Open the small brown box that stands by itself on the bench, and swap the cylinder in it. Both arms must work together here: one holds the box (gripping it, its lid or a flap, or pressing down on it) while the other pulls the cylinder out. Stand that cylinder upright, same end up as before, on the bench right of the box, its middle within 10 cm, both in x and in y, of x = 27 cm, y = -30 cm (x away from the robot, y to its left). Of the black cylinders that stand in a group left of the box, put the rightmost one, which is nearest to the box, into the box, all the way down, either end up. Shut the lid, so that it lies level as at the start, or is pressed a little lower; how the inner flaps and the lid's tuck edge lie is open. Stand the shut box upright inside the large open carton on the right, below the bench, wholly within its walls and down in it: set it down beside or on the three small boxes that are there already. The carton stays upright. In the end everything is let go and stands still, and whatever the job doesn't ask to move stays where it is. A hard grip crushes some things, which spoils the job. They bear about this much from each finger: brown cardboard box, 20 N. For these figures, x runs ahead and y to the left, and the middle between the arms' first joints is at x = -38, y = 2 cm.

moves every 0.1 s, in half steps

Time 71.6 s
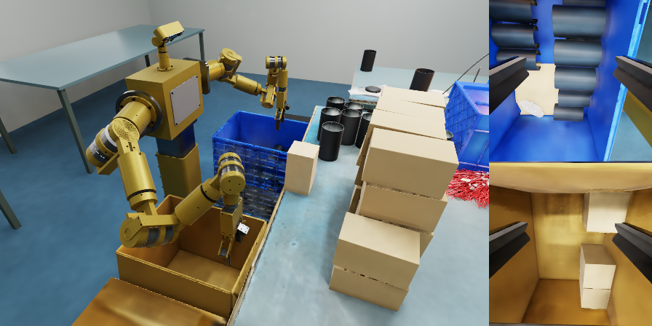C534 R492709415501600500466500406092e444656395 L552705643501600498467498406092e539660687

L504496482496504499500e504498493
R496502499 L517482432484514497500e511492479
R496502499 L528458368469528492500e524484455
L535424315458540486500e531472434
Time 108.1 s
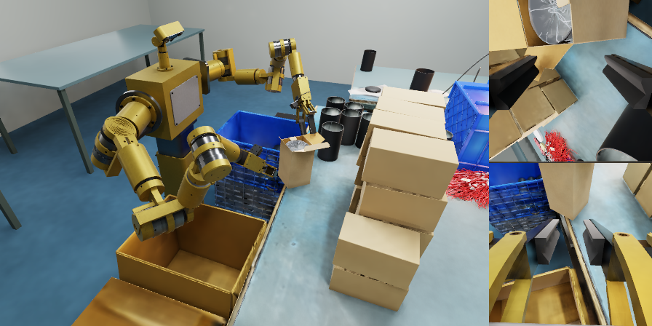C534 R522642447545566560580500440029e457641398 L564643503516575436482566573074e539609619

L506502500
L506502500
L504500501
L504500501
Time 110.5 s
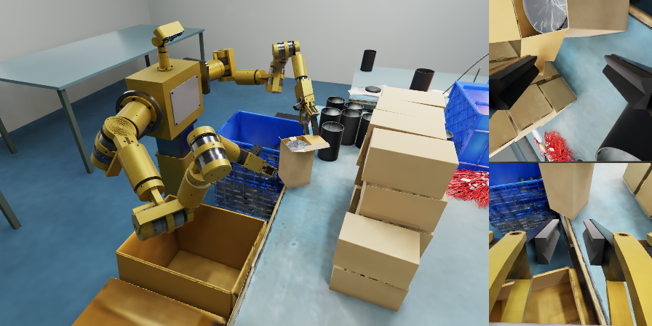C534 R522642447545566560580500440029e457641398 L567645503516575435483566573074e540610620

L504504501
L504504501
L502504501
hold
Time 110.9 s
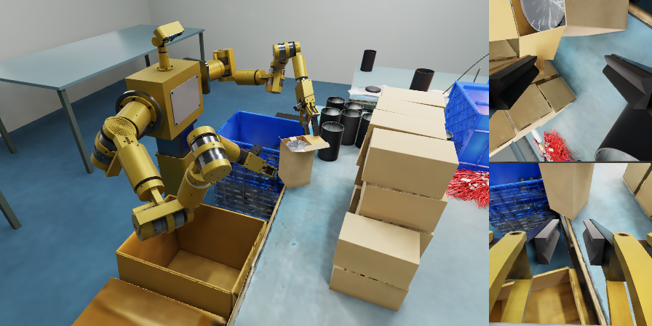C534 R522642447545566560580500440029e457641398 L567646503515575435483566573074e540610620

hold
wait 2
R499500504e503496503
R500498513499502504500e510492508
R500496525499506510500e518484515
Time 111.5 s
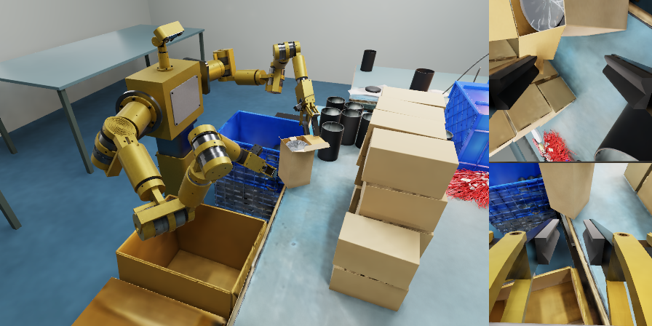C534 R522642448544567559579503438029e458640399 L567646503515575435483566573074e540610620

R498490537498508512500e524478523
R499486546496510511500e530474529
R499480552496512511500e535468535
R496476556496516511500e536460542
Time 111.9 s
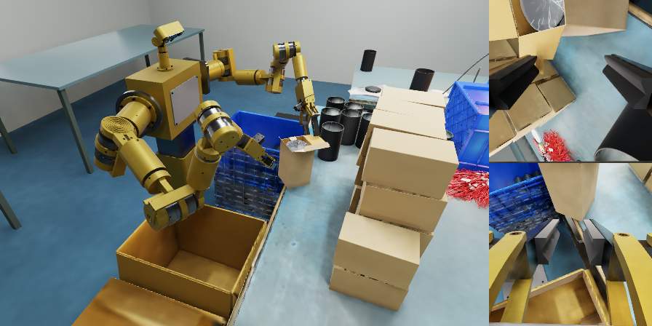C534 R521640458542573554571510430029e464634405 L568646503515575435483566573074e540611620

R495472558492518510500e537454546
R495468558491520508500e536446548
R493462557492524506500e533442551
R493460552491526501500e529438552
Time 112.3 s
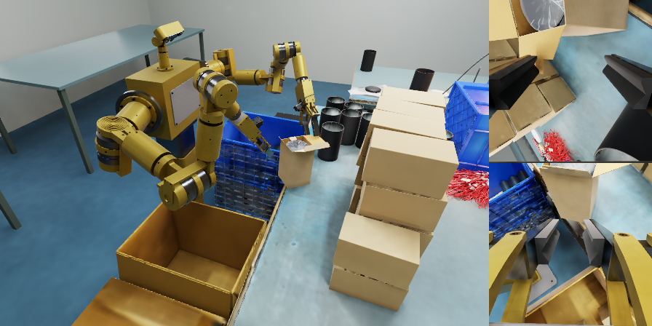C534 R520634469545579541556511418029e471623415 L568646503515575435483566573074e540611620

R493458546491526497500e523436552
R492456542491526495500e519436551
R494456538492524493500e513438549
R494458532493522489500e509444543
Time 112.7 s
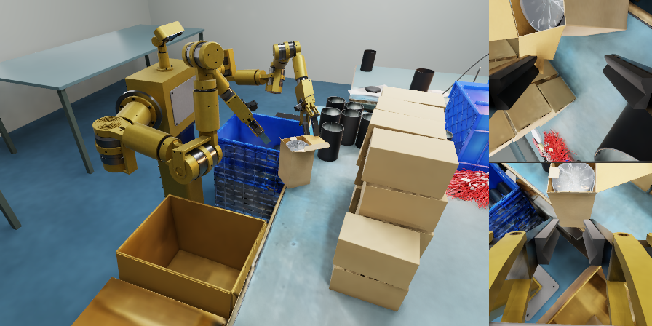C534 R518627476554580526537505407029e475611425 L568646503515575435483566573074e540611620

R494460525496520488500e504452537
R494466519497516490500e502460532
R495476515498512493500e501470523
R497486509499506496500e499482515
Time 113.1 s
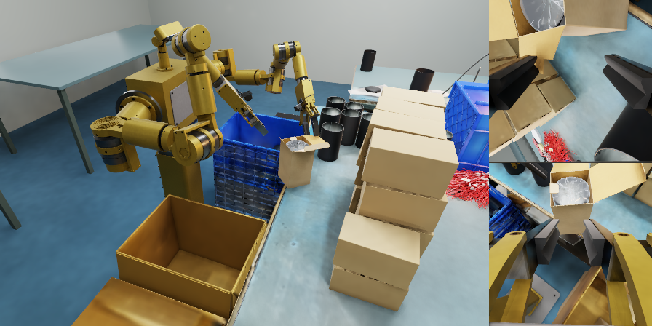C534 R517621480561577518526502403029e475604431 L568646503515575435483566573074e540611620

R499494504e500494506
hold
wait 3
L498496493485496495500
L496492488470492490500
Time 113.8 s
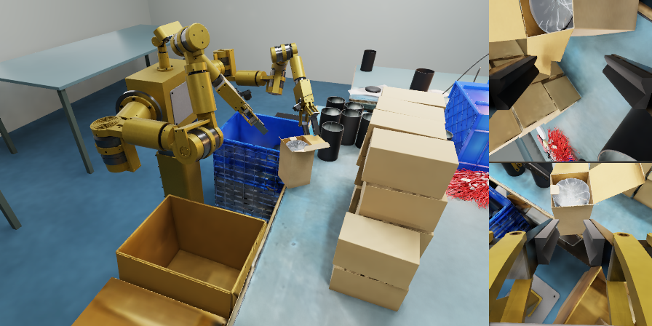C534 R517620480562577517526501403029e475603431 L567644501519569430483573566074e542615623

L494498492470492490500
Re486482468 L496504494473494493500
Re482478460 L493504496483496494500
R499500489 L497508497485496495500
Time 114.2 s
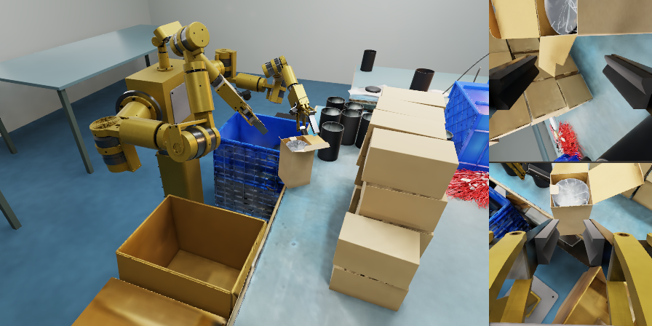C534 R517620479562576517526500403029e473601427 L567643499526553419485585551074e546630632

L496498492479494495500
R499500504e482480466 L496502494479494495500
Re476474458 L497506497489498496500
R500500494 L497512497491500497500
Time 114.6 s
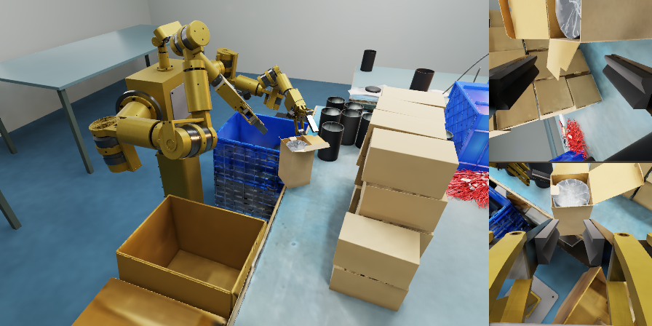C534 R517620480562576517526500403029e471598424 L566642498531541414487591538074e545641636

L500502494483500494500
R499502504e479478468 L499508496485500495500
Re475474462 L499510496486500497500
R501500492 L500508494486500497500
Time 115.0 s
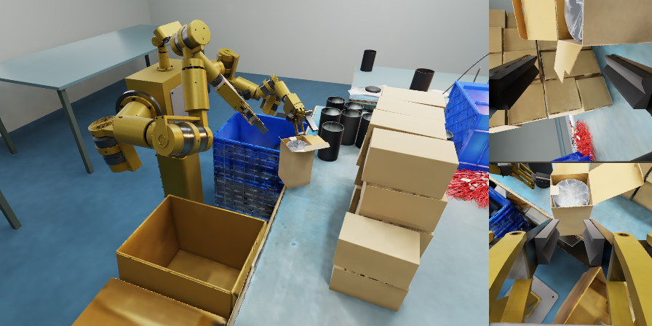C534 R517620480562576517526500403029e469596420 L566642496532529410491596527074e543651639

L501510496489500496500
R499502504 L499508496489500496500
Re480480477 L499508496488500498500
Re479480476 L501508496490500499500
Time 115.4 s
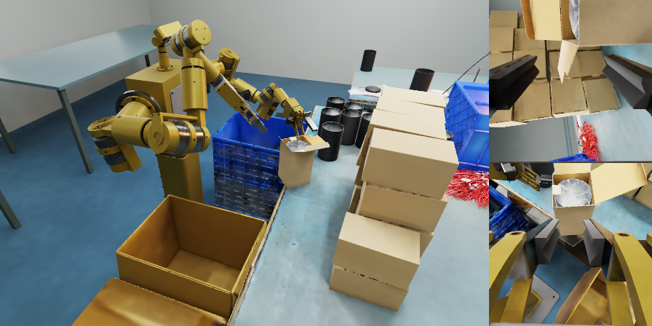C534 R517620481562576518527501404029e468595418 L567641496533520408494598519074e540659641

R500500494 L501508496491500497500
L499506496491500497500
L499508496490500499500
L499504496490500499500
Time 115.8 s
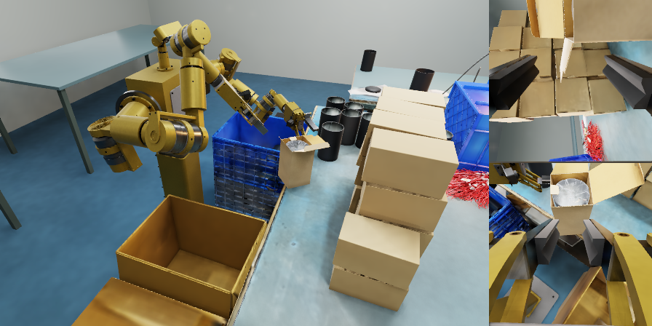C534 R517620480562576517526500403029e467594417 L568641495534510406497599510074e535667643

Re487486487 L499506496490500499500
Re487486487 L499506496491500497500
L499508496491500497500
L499506496490500499500
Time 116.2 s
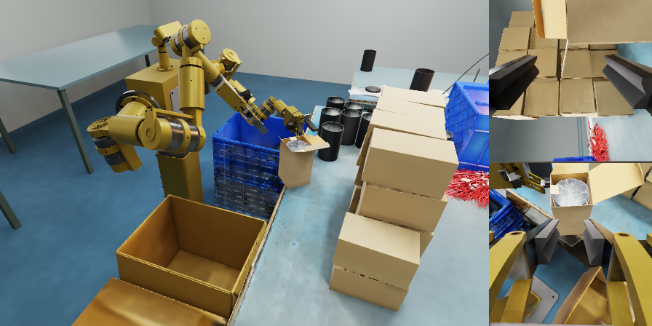C534 R517620480562576517526500403029e465593416 L568641494534502406501600502074e530673643

L499508497
L499506497
hold
hold
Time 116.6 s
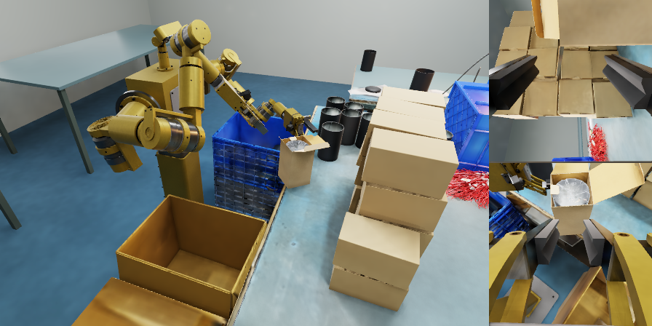C534 R517620480562576517526500403029e465593415 L568642494534501406500600501074e528675642

L500500500500500500460
L500500500500500500460
L500500500500500500460
L500500500500500500463
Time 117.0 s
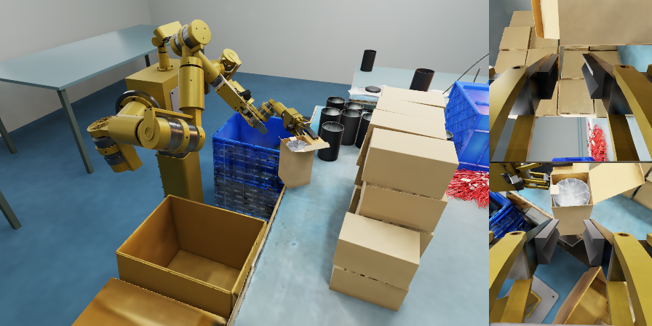C534 R517620480562576517526500403029e465593415 L568642494534501406500600501027e528675642

L500500500500500500479
L500500500500500500494
hold
hold
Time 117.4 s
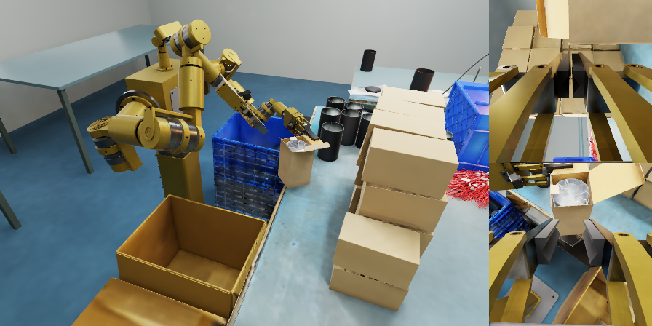C534 R517620480562576517526500403029e465593416 L568641494534499406500600499003e528675642

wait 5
R517506512e504506506
R562524536504498501500e516522516
R610550550e527542526
R636576542e531552534
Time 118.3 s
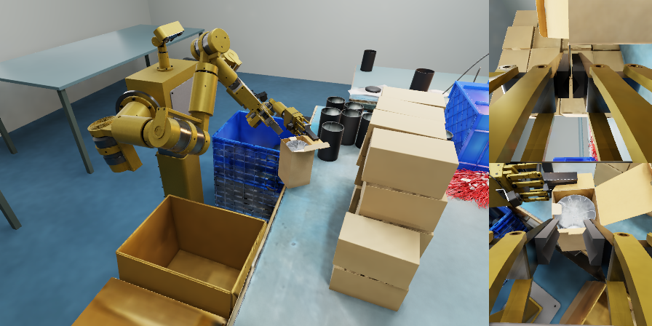C534 R535625487563575519527502404029e468597418 L568641494534499406500600499003e528675642

R628584528497500501500e526552530
R583566511496500501500e516536520
R528532505e508516509
R502510501
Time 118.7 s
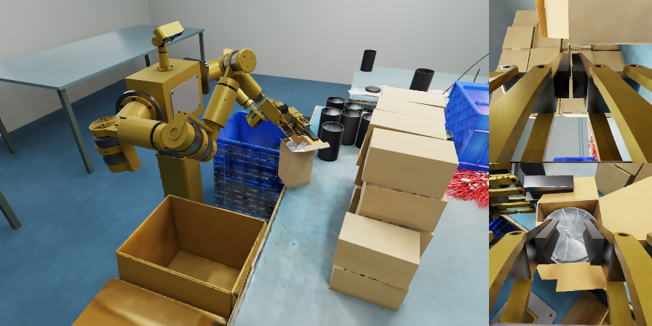C534 R549636489562576517526500404029e471604422 L568641494534499406500600499003e528675642

hold
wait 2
R503510503
R507518504
R507522504
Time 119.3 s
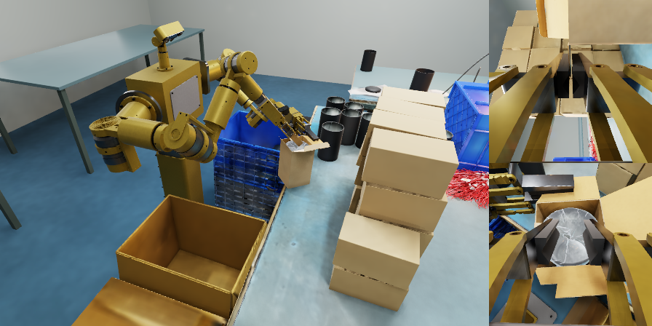C534 R550638489563576518526501404029e472605422 L568641494534499406500600499003e528675642

R506520502
R504518501
R504516501500502500500
R504516501
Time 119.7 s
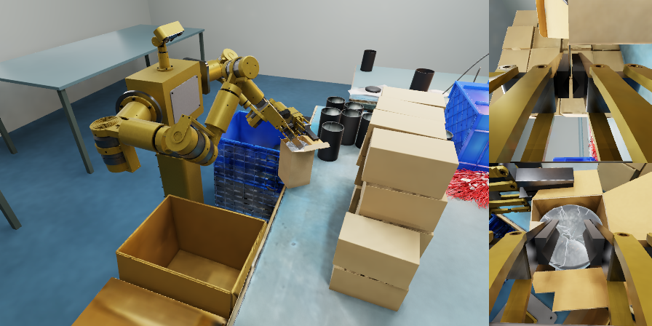C534 R551641490563576517526501403029e472607422 L568641494534499406500600499003e528675642

R503514503
R503512503
R502510501
R502508501
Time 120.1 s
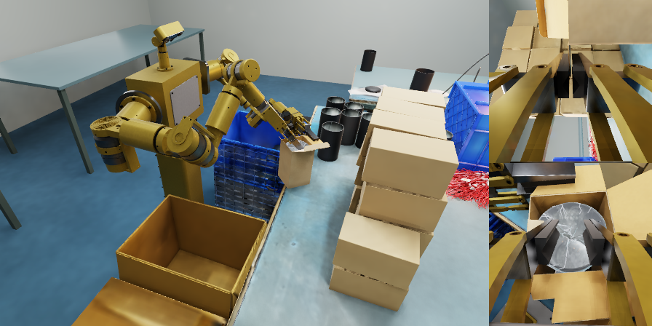C534 R552644490563576517526501403029e472608422 L568641494534499406500600500003e528675642

R504508501
R504508501
R504508501
R504506501
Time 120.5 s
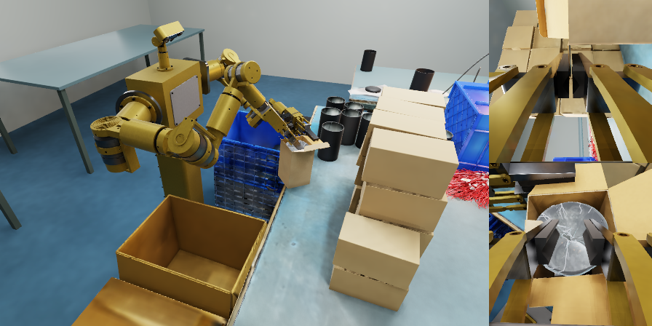C534 R553645490563576517526500403029e472609422 L568641494534499406500600500003e528675642

R502506501
R502506501
R502506501
R502506501
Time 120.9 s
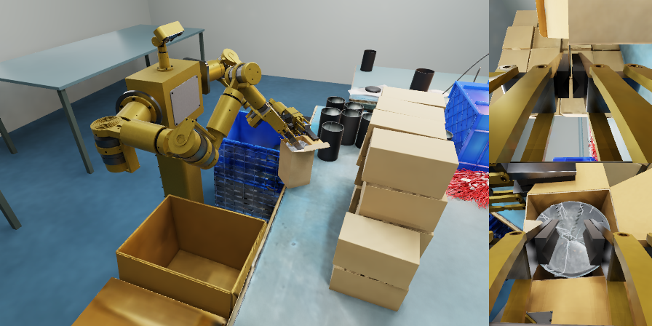C534 R553646491563576517526501403029e472610422 L568641494534499406500600500003e528675642

R502506501
R502504501
R502504501
R502506501
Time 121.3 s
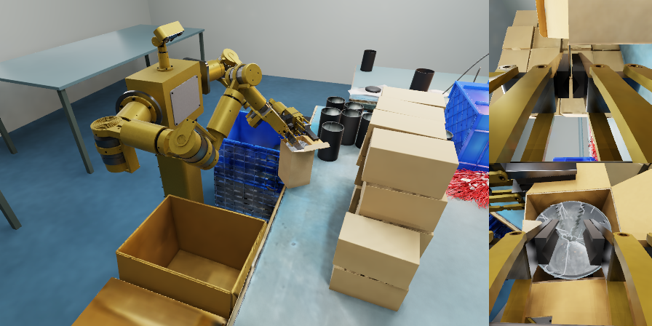C534 R554646491563576517526500403029e473610423 L568641494534499406500600500003e528675642

R502506501
R501506503
R502504501
hold
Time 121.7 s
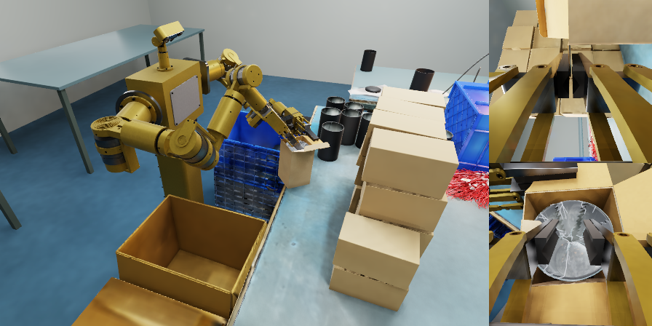C534 R554647491563576517526500403029e473611423 L568641494534499406500600500003e528675642

hold
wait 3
R500502500500500500540
R500500500500500500540
R500500500500500500540
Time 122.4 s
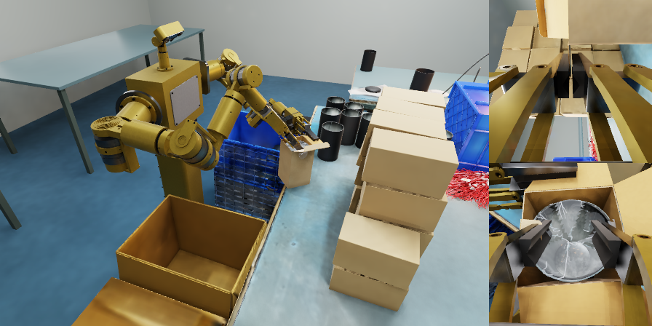C534 R554648491563576517526500403047e473611423 L568641494534499406500600500003e528675642

R499500502500500500540
R500500500500500500540
R500500500500500500540
R500500500500500500540
R500500500500500500540
R500500500500500500540
R500500500500500500540
R500488500500500500540
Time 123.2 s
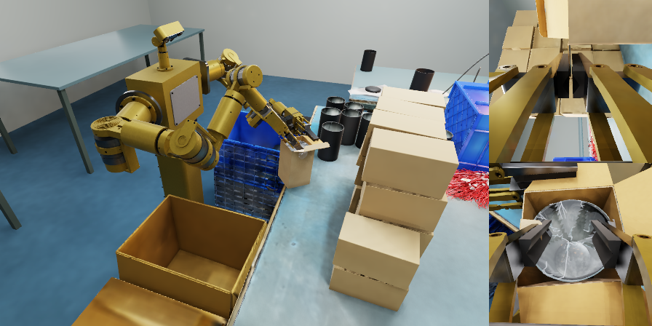C534 R554648491563576517526500403047e473611423 L568641494534499406500600500003e528675642

R500476500500500500540
R500472500500500500540
R499476502500500500540
R501476503500500500540
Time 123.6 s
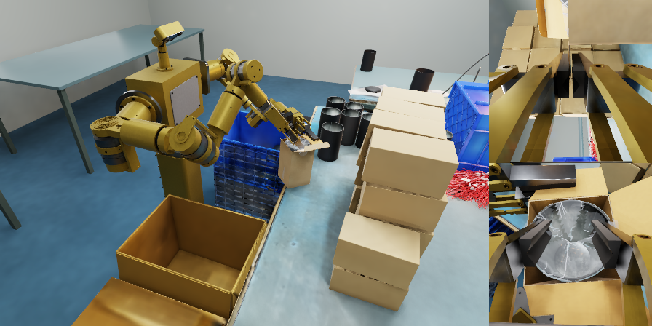C534 R554644491562576517526500403047e473608424 L568641494534499406500600500003e528675642

R502472501500500500540
R502470501501500498540
R499470502501500498540
R499470502500500500540
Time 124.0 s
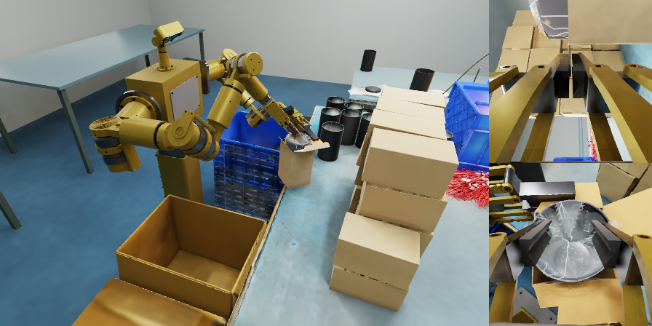C534 R554638491562576517526500403047e473604426 L568641494534499406500600500003e528675642

R501468503500500500540
R501468503500500500540
R500470500500500500540
R500470500501500498540
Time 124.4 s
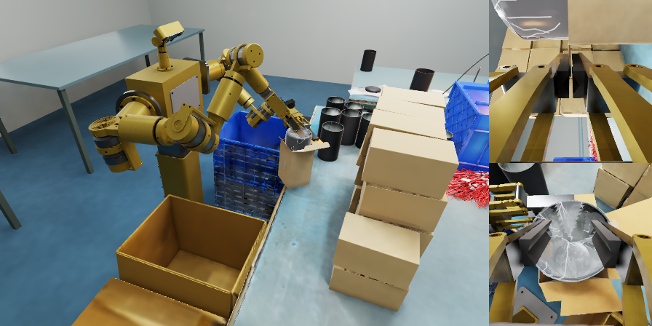C534 R554632491562576517525500403047e473600428 L568641494534499406500600500003e528675642

R499470502501500498540
R499470502500500500540
R501470503500500500540
R501468503501500498540
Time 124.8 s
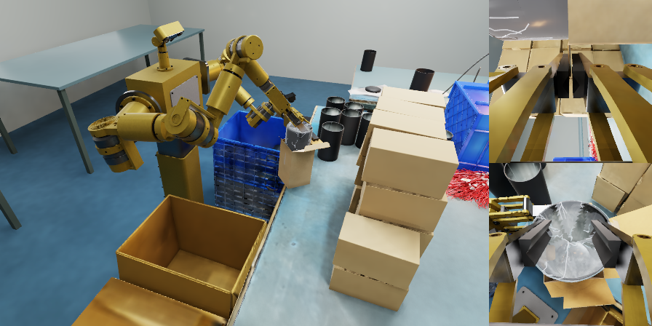C534 R554626491562576517525500403047e472596429 L568641494534499406500600500003e528675642

R499468502501500498540
R500468500500500500540
R500472500500500500540
R499472502500500500540
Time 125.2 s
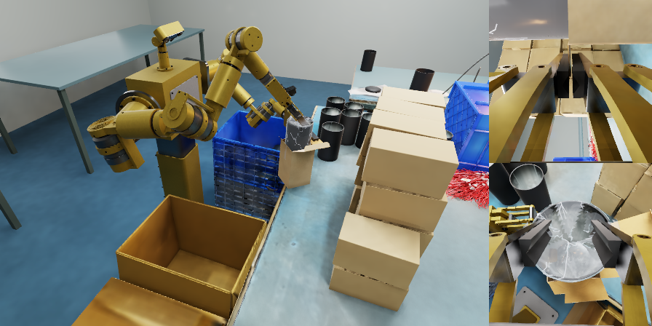C534 R554621491562576517525500403047e471593431 L568641494534499406500600500003e528675642

R499470502500500500540
R499468502501500498540
R501468503501500498540
R499470502500500500540
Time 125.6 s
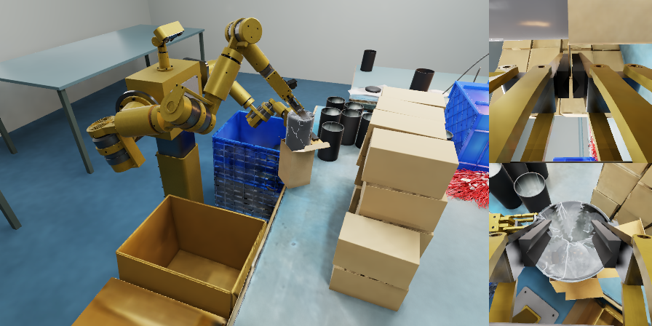C534 R555615491563576517525500403047e470589433 L568641494534499406500600500003e528675642

R499470502500500500540
R499468502500500500540
R499470502500500500540
R499470502501498498540
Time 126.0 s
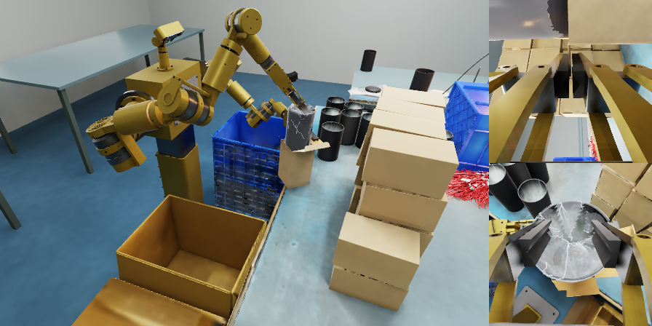C534 R554608491562576517525500403047e469583437 L568641494534499406500600500003e528675642

R499470502501500498540
R500470500500500500540
R499470502500500500540
R499468502500500500540
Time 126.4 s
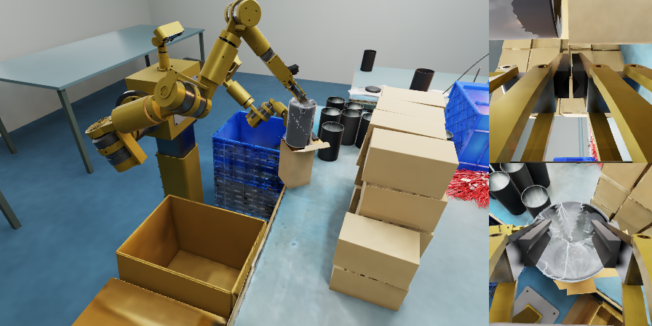C534 R555602491562576517525500403047e467579439 L568641494534500406500600500003e528675642

R499468504500500500540
R499470502500500500540
R499472502501500498540
R499484502501500498540
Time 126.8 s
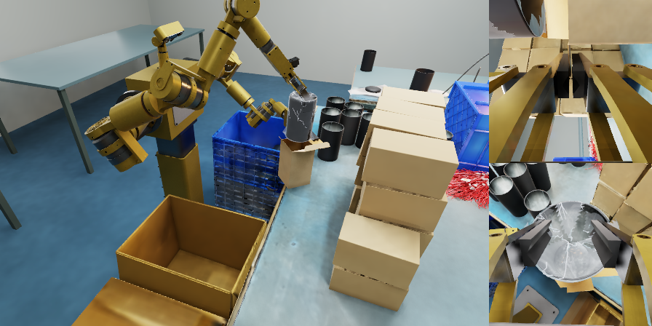C534 R554597491563576517526500403047e465575442 L568641494534500406500600500003e528675642

R499494502500500500540
R500498500500500500540
R499498502500500500540
R500500500500500500540
R494496498500498500540e498500493
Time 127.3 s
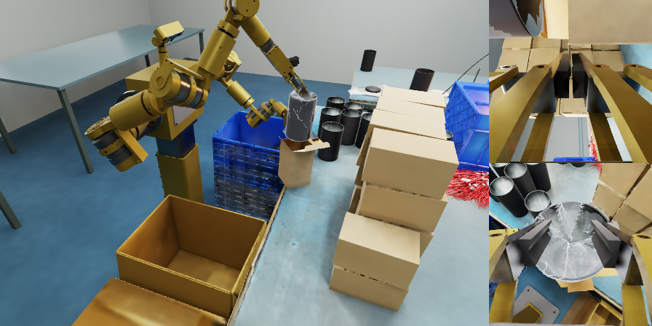C534 R554597491562576517526500403047e464574442 L568641494534500406500600500003e528675642

R477490486504498501540e498504474
R454484468506498500540e495510446
R436486447507498498540e490516423
R425492428504500499540e484518410
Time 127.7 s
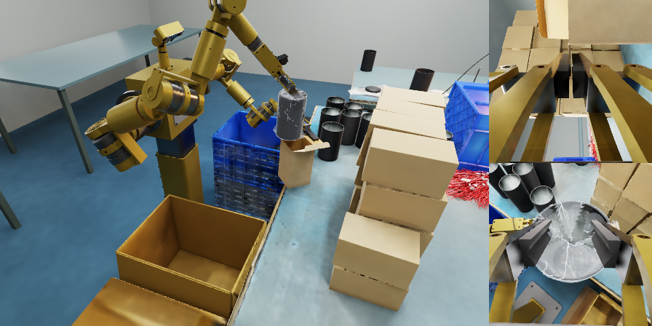C534 R542594484562576521528504404047e463576431 L568641494534500406500600500003e528675642

R417504415500502500540e478520410
R416512410496502499540e475524411
R424520411496504499540e474524421
R441522425494506498540e475520437
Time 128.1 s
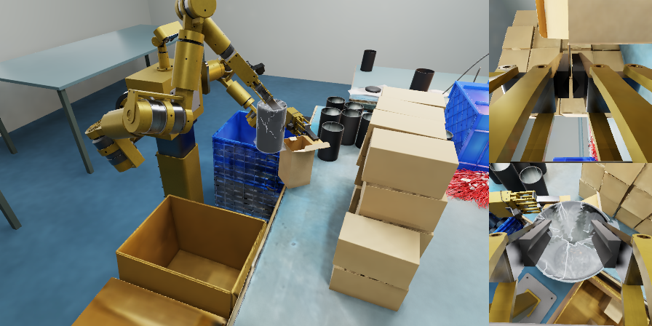C534 R525597468562576518526502404047e458580415 L568641494534500406500600500003e528675642

R465516452496504499540e483512463
R488506479498502499540e492504485
R497502495500500500540
R500500500500500500540
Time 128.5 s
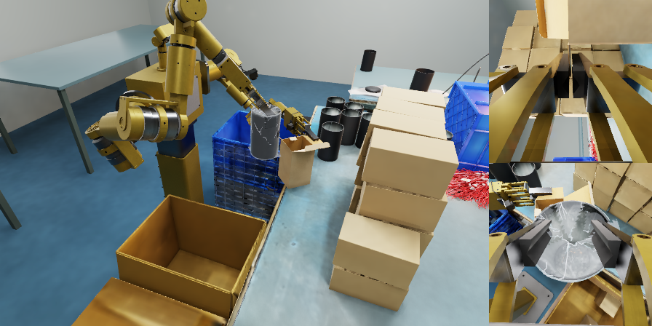C534 R522598463563576517526500403047e456581411 L568641494534500406500600500003e528675642

R500500500500500500540
R500500500500500500540
R500500500500500500540
R510508495500498500540e500506494
R536530476501498503540e496526473
R562562449503498503540e489550450
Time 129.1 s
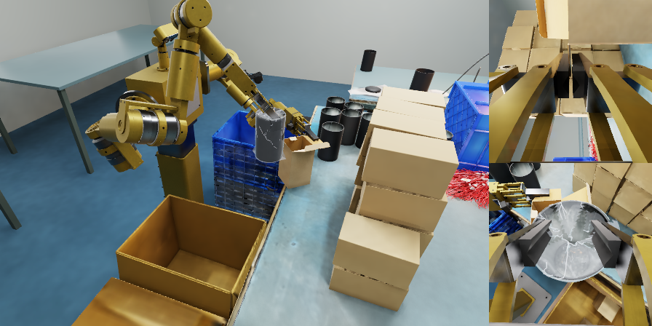C534 R527602461563576519528500404047e455585407 L568641494534500406500600500003e528675642

R579592421505498504540e478572429
R587620392505500504540e464582418
R582636371501502503540e452584418
R565644357499506502540e443578426
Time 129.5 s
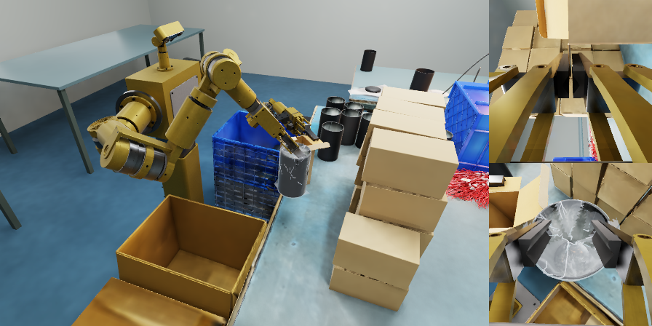C534 R546625440563575521530501405048e448600392 L568641494534500406500600500003e528675642

R544634363499508502540e441566438
R523612383497508503540e450548456
R509572425497506503540e467528474
R498532468499502502540e485512489
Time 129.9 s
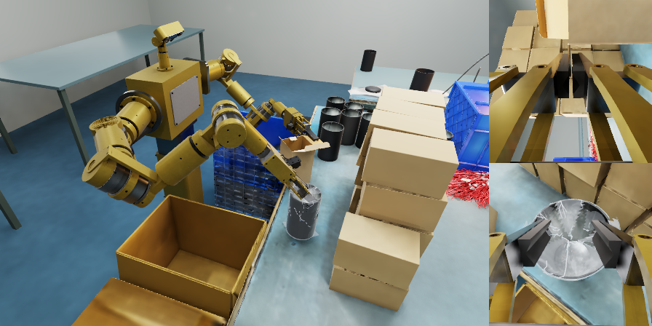C534 R551644420562576517527500404048e440609384 L568641494534500406500600500003e528675642

R498508493500500500540
R500500500500500500540
R500500500500500500540
R500500500500500500540
R500502500500500500540
R500506500500500500540
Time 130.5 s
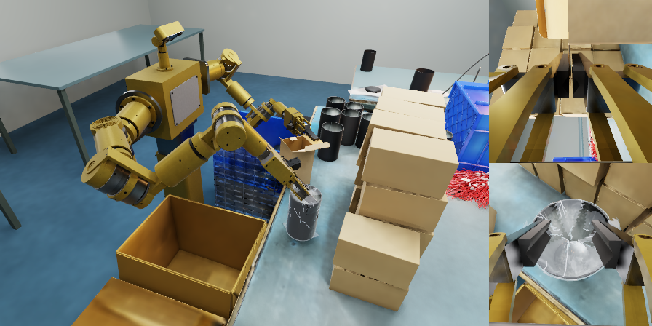C534 R551645419562576518526501404048e439610383 L568641494534500406500600500003e528675642

R500506500500500500540
R500506500500500500540
R500506500500500500540
R498506499500500500540
